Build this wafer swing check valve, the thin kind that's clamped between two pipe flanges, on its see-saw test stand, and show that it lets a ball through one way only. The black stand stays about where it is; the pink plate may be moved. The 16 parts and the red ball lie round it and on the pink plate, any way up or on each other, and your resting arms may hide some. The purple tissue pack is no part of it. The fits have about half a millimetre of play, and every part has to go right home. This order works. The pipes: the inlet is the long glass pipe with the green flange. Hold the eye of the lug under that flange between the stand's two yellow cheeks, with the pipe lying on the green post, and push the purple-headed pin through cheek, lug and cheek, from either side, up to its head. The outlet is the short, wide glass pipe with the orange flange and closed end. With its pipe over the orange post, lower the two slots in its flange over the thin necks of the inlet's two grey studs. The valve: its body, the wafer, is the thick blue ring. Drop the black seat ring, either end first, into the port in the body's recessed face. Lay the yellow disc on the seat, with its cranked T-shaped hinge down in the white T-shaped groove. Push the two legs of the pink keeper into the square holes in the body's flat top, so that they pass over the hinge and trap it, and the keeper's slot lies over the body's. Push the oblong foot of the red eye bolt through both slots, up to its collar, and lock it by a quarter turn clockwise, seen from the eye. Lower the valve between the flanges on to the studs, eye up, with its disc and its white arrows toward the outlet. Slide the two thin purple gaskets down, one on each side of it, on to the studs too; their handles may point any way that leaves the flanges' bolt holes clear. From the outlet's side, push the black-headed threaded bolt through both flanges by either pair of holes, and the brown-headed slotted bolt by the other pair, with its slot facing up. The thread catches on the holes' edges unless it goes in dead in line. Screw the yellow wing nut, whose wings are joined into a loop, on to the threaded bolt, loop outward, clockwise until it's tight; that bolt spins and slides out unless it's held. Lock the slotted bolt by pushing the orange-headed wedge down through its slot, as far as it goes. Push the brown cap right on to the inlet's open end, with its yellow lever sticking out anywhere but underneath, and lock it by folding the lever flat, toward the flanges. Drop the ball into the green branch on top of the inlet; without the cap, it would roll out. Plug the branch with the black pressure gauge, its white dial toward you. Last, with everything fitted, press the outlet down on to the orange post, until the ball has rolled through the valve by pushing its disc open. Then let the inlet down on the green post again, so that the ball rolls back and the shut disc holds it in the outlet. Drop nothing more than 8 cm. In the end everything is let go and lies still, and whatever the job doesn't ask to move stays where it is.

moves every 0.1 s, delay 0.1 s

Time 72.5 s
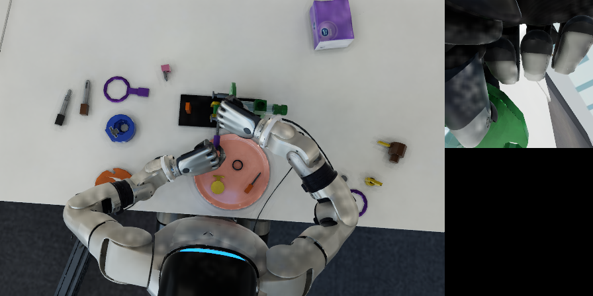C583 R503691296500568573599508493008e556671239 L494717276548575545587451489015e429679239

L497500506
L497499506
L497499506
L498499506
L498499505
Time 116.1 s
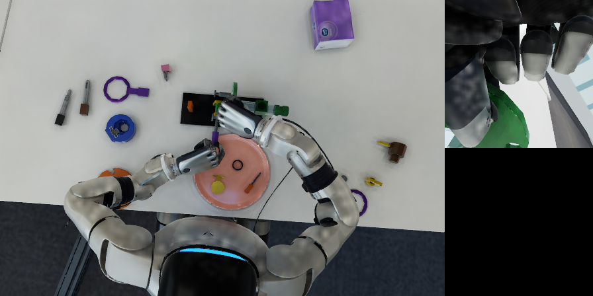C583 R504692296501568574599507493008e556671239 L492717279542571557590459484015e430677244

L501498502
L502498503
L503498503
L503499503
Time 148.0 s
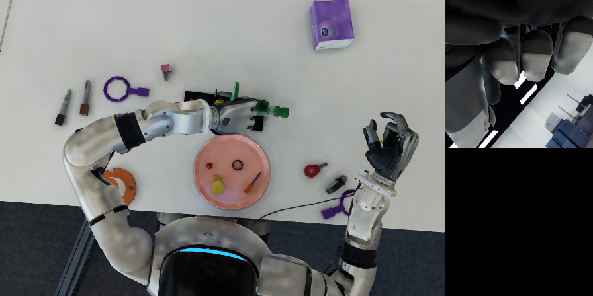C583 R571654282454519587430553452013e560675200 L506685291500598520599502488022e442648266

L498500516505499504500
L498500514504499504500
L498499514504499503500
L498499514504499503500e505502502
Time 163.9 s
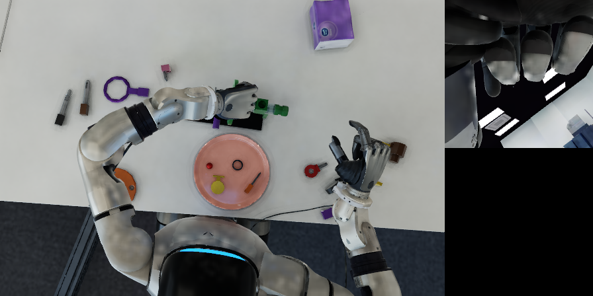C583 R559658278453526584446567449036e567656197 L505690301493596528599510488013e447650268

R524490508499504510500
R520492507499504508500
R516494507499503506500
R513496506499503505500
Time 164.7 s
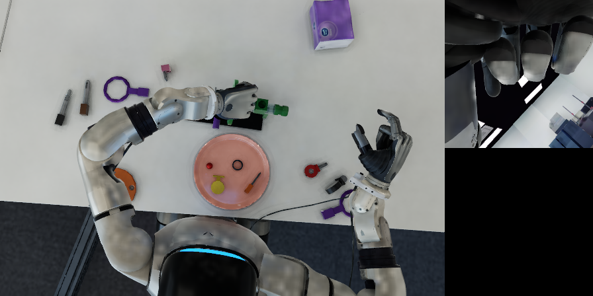C583 R569655282454520586433556451036e568656199 L505690301493596528599510488013e447650268

R509498503499502502500
R507499502
R504498501
R503499500
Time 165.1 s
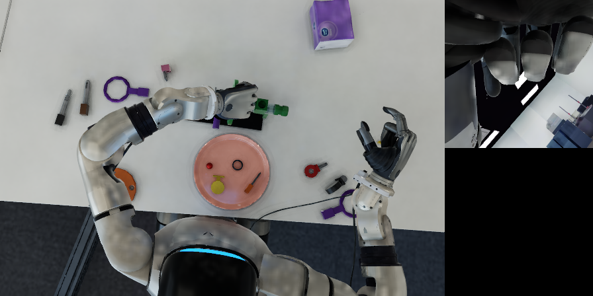C583 R571655283454519587430553452036e568656200 L505690301493596528599510488013e447650268

R503499500
R502498500
R502498500
R502498500
R502498500
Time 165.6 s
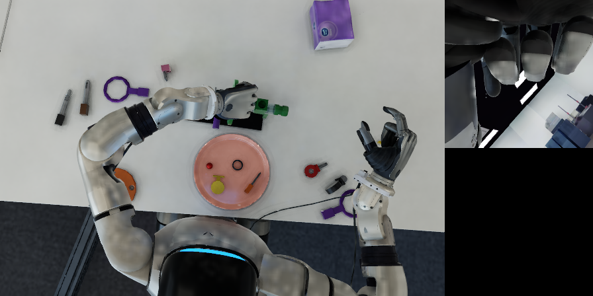C583 R571655283455520587431553452036e568656200 L505690301493596528599510488013e447650268

R502499500
hold
hold
hold
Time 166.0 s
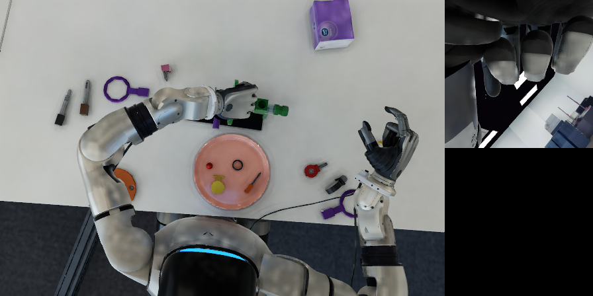C583 R571655283455520587431554452036e568656200 L505690301493596528599510488013e447649268

hold
L500488496
L501477491499499499500
L501478476493495496500
L502486465488491493500
L502496462484488492500
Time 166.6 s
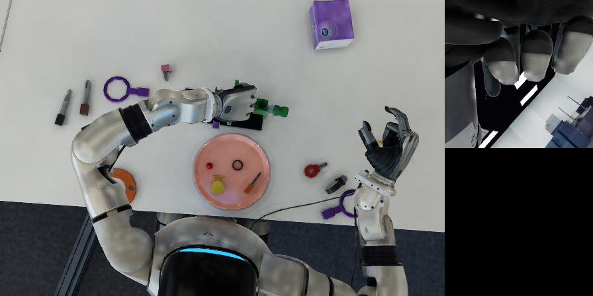C583 R571655283455520587431554452036e568656200 L504686297492597524599510492014e444648267

L503500463484488491500
L502503468484487491506
L501505471484487491506
L502507474484487492508
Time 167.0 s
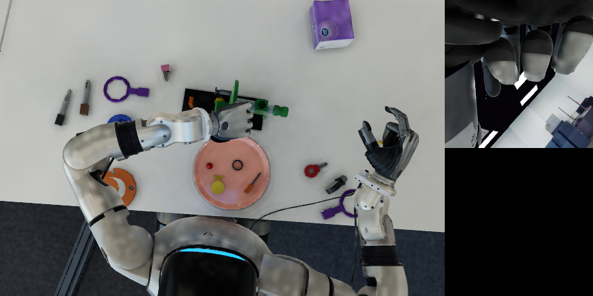C583 R571655283455520587431554452036e568656200 L503688285499600504600501507016e439653264

L501508476484487492506
L501510478484487492511
L501512480484486492510
L501514482484486492510
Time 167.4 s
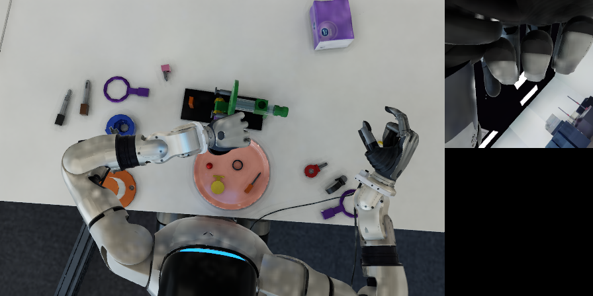C583 R571655283455520587431554452036e568656200 L503692276508598485597495524026e436659261

L502515483484487492506
L503516485484488492507
L503517486485488491505e498524486
L503520488485487491500e498525484
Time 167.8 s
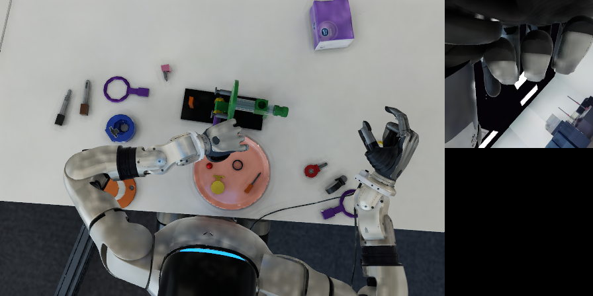C583 R571655283455520587431554452036e568656200 L503699271520593468591495541034e434666258

L503520490485487491500
L504520495486488492500
L503521496486489493500
L503516497490492494500
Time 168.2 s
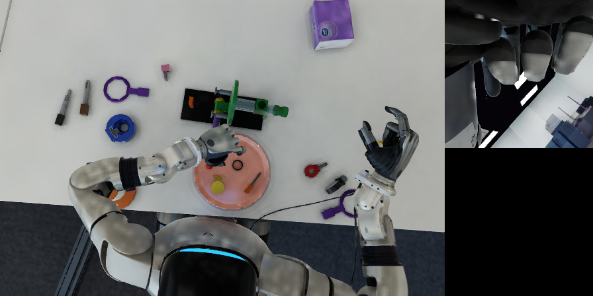C583 R571655283455520587431554452036e568656200 L503707268534583456582496557034e434673252

L503513499492494495500
L504510499494496496500
L504509499494497496500
L503508498495498497500
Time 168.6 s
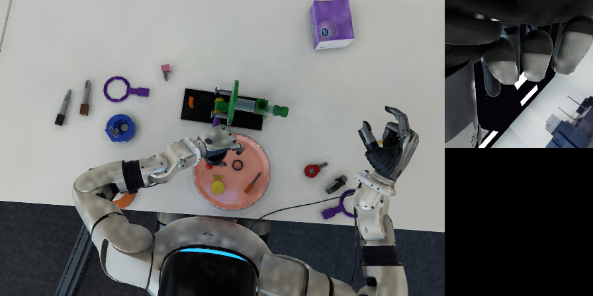C583 R571654283455520587431554452036e568656200 L503713268542577452576499565034e434676250

L503507498495498497500
L503507497496498497500
L503507498496498496500
L504505497496498496500
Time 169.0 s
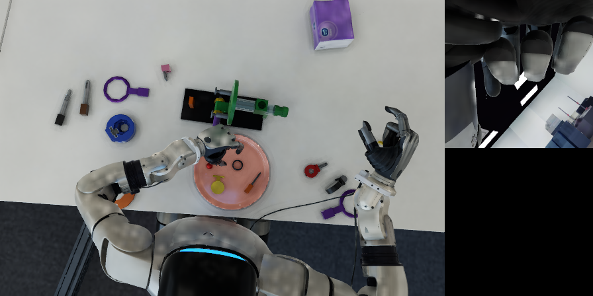C583 R571654283455520587431554452036e568656200 L503716269545574450574501567034e435677249

L504502497497500497500
L504499496
L503499496
L503498496
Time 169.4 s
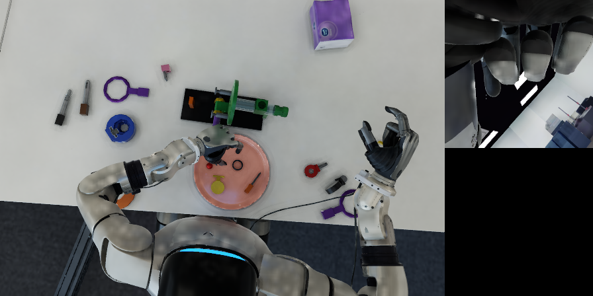C583 R571654283455520587431554452036e568656200 L503717269547572449573502568034e435678249

L504498496
L503498496
L502499497
L501499498
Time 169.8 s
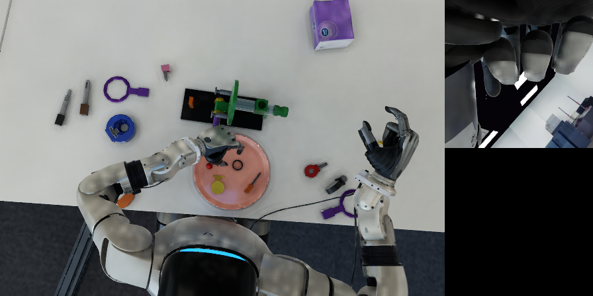C583 R571654283455520587431554452036e568656200 L504717269547572448574501568034e436678249

hold
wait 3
L499490497507504500500
L498479494513508499500
L498474496518511499500
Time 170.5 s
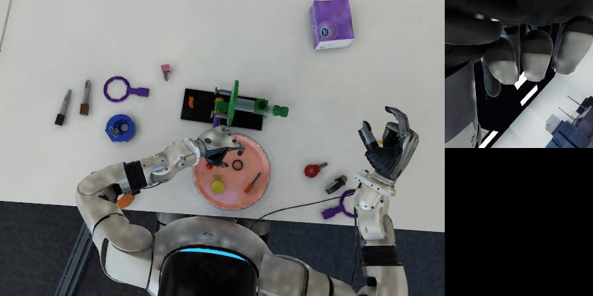C583 R571654283455520587431554452036e568656200 L504714268547573449575498566034e435677249

L499474499519512499500
L500476502519513500500
L500477503519513501500
L500478506518513502496
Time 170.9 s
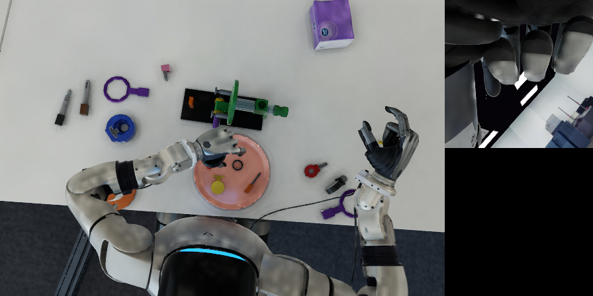C583 R571654283455520587431554452036e568656200 L504706268541582460583484553034e432673250

L499479507518513503500
L499480510518513504495
L499481512519512504500
L499482515518512505495
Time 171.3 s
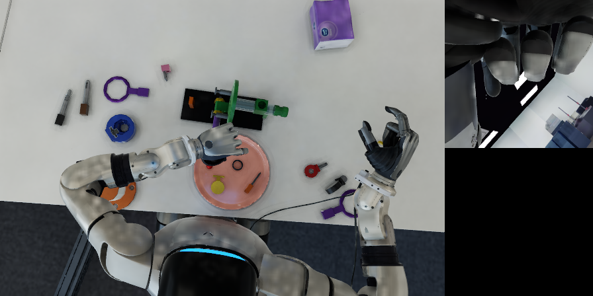C583 R571654283455520587431554452036e568656200 L504698270533590471591477535032e431668254

L498483517518511506500
L498484519518511507495
L498486521518510508500
L498487524518510509495
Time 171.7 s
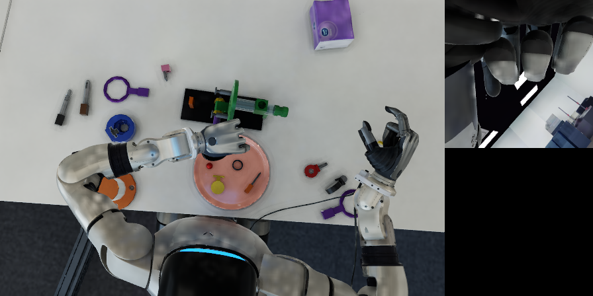C583 R571654283455520587431554452036e568656200 L504692274524596486596478515025e432662258

L498487526518509510500
L499489527517509511500
L500491528516508511500
L499493531515507512500
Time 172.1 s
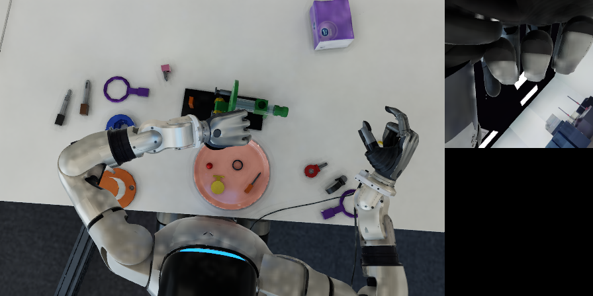C583 R571654283455520587431554452036e568656200 L505687282513599504599487499021e436656262

L499494531514506511500
L498496525511504509500
L498498522508502507500
L499498520507501505500
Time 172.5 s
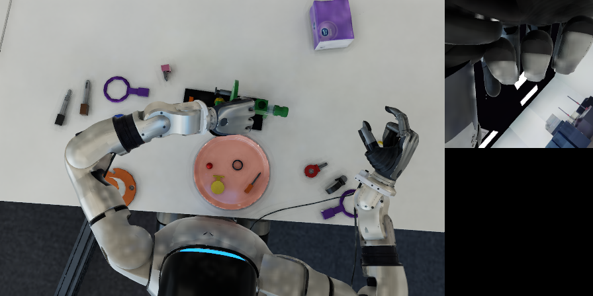C583 R571654283455520587431554452036e568656200 L505686290502598518599500489021e440652265

L500497519506501504500
L499498517505500504500
L499497515505500503500
L499497514505500503500
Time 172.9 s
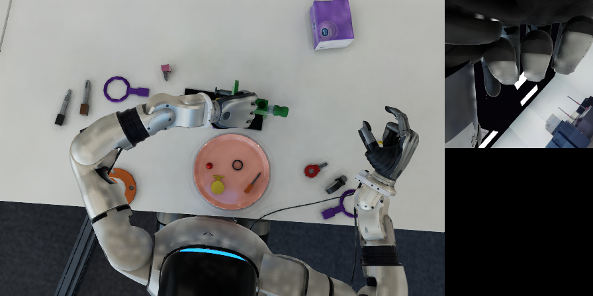C583 R571654283455520587431554452036e568656200 L505686295498597523599505486021e443650267

L499496514505500503500
L500496514505500503500
L500496512504500502500
L499496509
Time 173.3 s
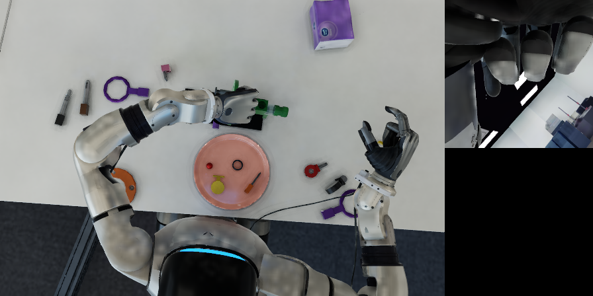C583 R571654283455520587431554452036e568656200 L505686297495596526598509485021e445649268

L499495507
L499495506
L499495506
L500495505
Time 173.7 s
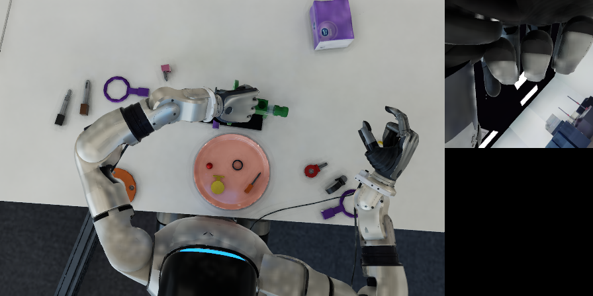C583 R571654283455520587431554452036e568656200 L505686298494596527598510485021e446649268

L500496504
L500497503
L500498502
L500499501
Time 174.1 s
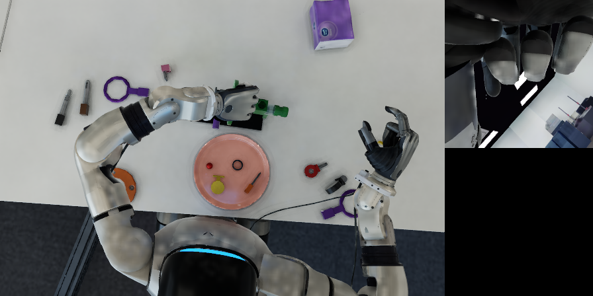C583 R571654283455520587431554452036e568656200 L505686299494596528598510485021e446649268

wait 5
L499504502
L499508504
L499510504
L500511502
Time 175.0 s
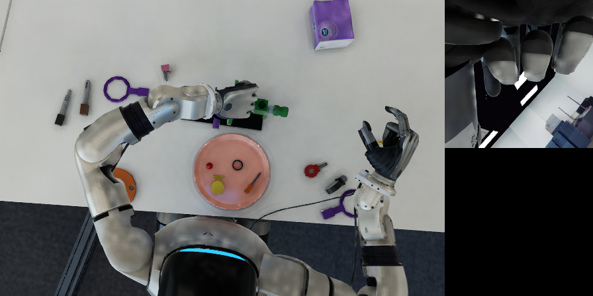C583 R571654283455520587431554452036e568656200 L505686300494595529599510486021e446649268

L500511501
L500511501
L500512501
L500511500
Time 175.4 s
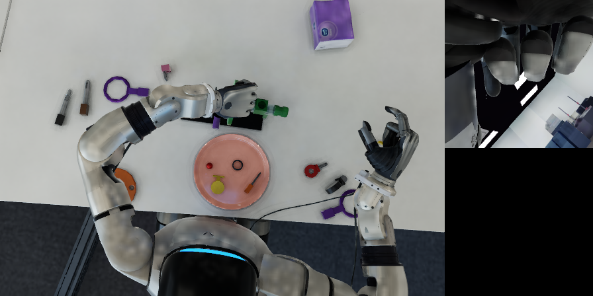C583 R571654283455520587431554452036e568656200 L505689302494595529599510486021e446650268

L500508499
L500505498
L500504498499500500481
L500504497499500500481
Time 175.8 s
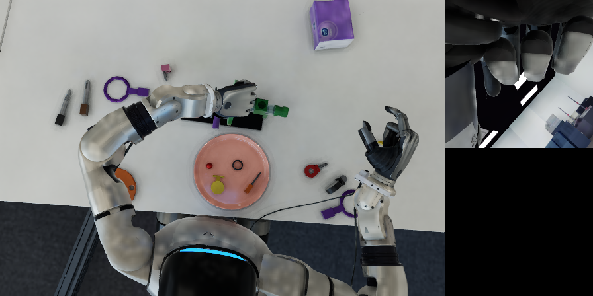C583 R571654283455520587431554452036e568656200 L505690302494595529599510487015e447651268

L500503498499501500495
L500503498499501500495
L500503498499501500495
L500503498
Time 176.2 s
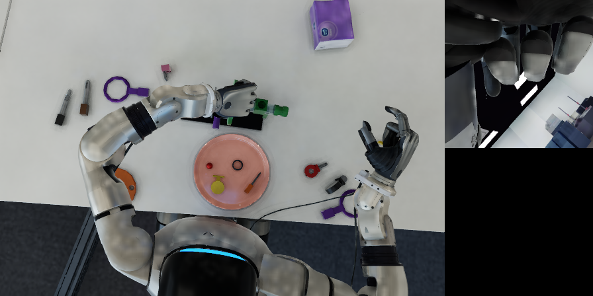C583 R571654283455520587431554452036e568656200 L505690302495595530599510487008e447651268

L500503498
L499503498
L499503498
L499503499
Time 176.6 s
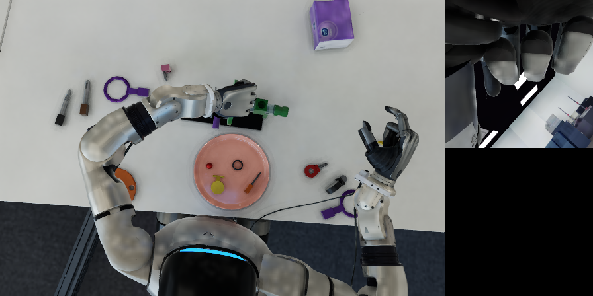C583 R571654283455520587431554452036e568656200 L505690302495595530599509486008e447651268

L499503499
L499503499
L500502498
L500502498
L499502498
L499502499
L499502499
L499502499
L500500500
L500498501499499500495
L500498501
L500498501
L501498500
L501498500
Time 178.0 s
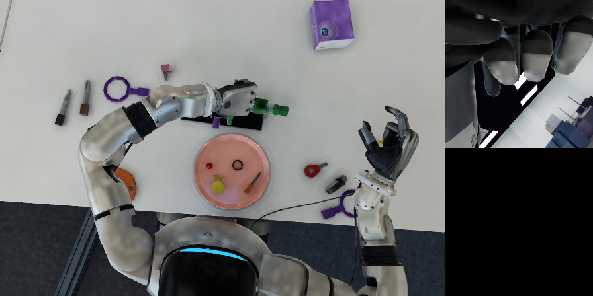C583 R571654283455520587431554452036e568656200 L505690302495596529599509487008e447651268

L501498500
L500498500
hold
L501498500
